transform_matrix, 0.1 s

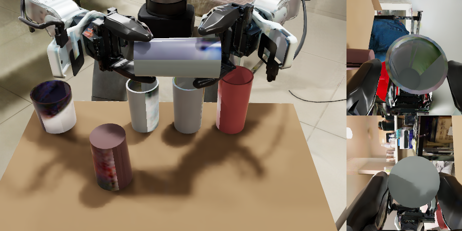R 379 -61 107, 70 72 -1, 0 -1 -100, 49. L 381 18 106, 72 -69 1, 1 2 100, 72. Camera 806 -57 374, -75 5 -66, 8 100 -1
right matrix: 0.718 -0.004 0.696 0.379 -0.696 -0.010 0.718 -0.061 0.004 -1.000 -0.010 0.107; gripper: 0.049
left matrix: 0.695 0.011 0.719 0.381 0.719 0.023 -0.695 0.018 -0.024 1.000 0.008 0.106; gripper: 0.072

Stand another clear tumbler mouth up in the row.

right matrix: 0.719 -0.003 0.695 0.379 -0.695 -0.009 0.719 -0.061 0.004 -1.000 -0.009 0.107; gripper: 0.006
left matrix: 0.696 0.010 0.718 0.382 0.718 0.015 -0.696 0.016 -0.018 1.000 0.004 0.106; gripper: 0.073
